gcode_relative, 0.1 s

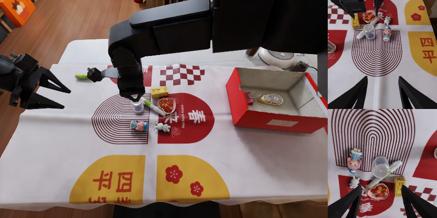R 496 115 123, 0 1 -100, 99 17 0, 63. L 443 305 159, -1 -71 -71, -100 1 1, 50. Base. Camera 217 23 500, 49 0 -87, 1 -100 1

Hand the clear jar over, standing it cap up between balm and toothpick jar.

T1 G91 G1 X-3.2 Y-1.6 Z-9.2 A-0.4 B0.6 C-0.1 S64.1
T2 G91 G1 X0.0 Y0.0 Z0.0 A0.0 B0.0 C0.0 S50.6
